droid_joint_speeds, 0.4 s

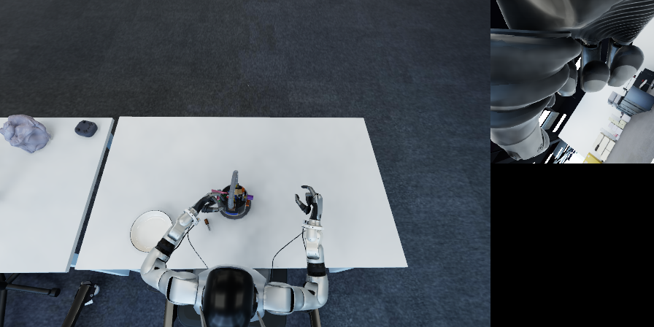R joints 0 -49 -4 -13 15 3 -10, 353 -216 273, 50 84 19, 66 -52 54, 30, tips -40 73 130, -38 116 129, -32 75 77, -47 78 73, -57 81 60. L joints -11 50 -25 -10 -34 6 -11, 313 73 177, -6 -100 0, 100 -6 0, 24, tips 14 78 131, 11 116 130, 14 81 76, 29 84 75, 42 84 66. Camera -6 -28 1121, 48 2 -88, 8 -100 2

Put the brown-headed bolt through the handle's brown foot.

[0.00, 0.00, 0.00, 0.00, 0.00, 0.00, 0.00, 0.60, 0.000, 0.000, 0.000, 0.000, 0.000, 0.000, 0.000, 0.000, 0.000, 0.000, 0.000, 0.000, 0.000, 0.000, 0.000, 0.05, 0.04, -0.03, 0.08, 0.28, -0.23, 0.04, 0.66, 0.000, 0.000, 0.000, 0.000, 0.000, 0.000, 0.000, 0.000, 0.000, 0.000, 0.000, 0.000, 0.000, 0.000, 0.000]
